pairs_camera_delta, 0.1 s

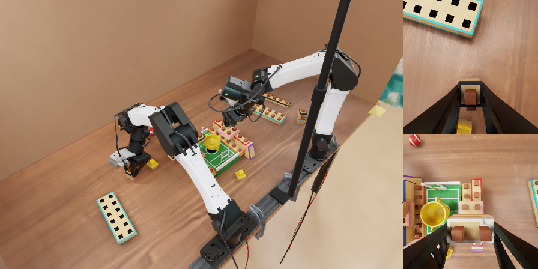R 119 -54 1155, -27 42 86, 75 -47 47, 63. L -263 144 1096, -24 91 33, -82 -37 44, 31. Camera 912, 0 -71 -70

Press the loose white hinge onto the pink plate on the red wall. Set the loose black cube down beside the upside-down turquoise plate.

R: position x=+2 y=+18 z=+12 rotation rx=+0.1 ry=-1.1 rz=-1.0 grip=-13 | L: position x=+3 y=+26 z=+7 rotation rx=-1.9 ry=-5.1 rz=-1.4 grip=-13
